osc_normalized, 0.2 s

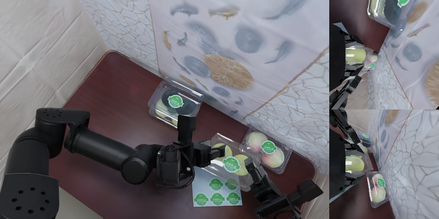R 412 -136 182, 66 50 -55, 5 -77 -64, 55. L 399 -5 181, 68 -43 -60, 7 -77 63, 56. Camera 178 53 980, 28 18 -94, 53 -85 0

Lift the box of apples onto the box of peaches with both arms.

[0.211, -0.194, 0.020, 0.009, 0.006, -0.052, -0.01, 0.237, -0.190, 0.020, -0.007, 0.003, -0.039, -0.01]
